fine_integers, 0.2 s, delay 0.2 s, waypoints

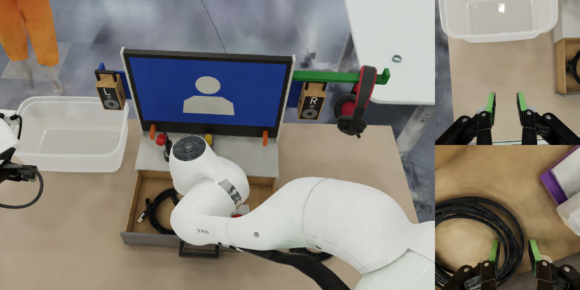R 466 15 25, 0 0 -100, -50 -87 0, 40. L 455 390 261, 39 -1 -92, -4 -100 -1, 31. Camera 24 -54 1009, 58 2 -82, 3 -100 0
46571,1511,2521,30316,-8121,36,4036,45462,39037,26127,30775,-565,6274,3082

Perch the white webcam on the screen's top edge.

46584,1541,6816,30347,-8149,53,3996,45462,39082,26130,30788,-551,6253,3031
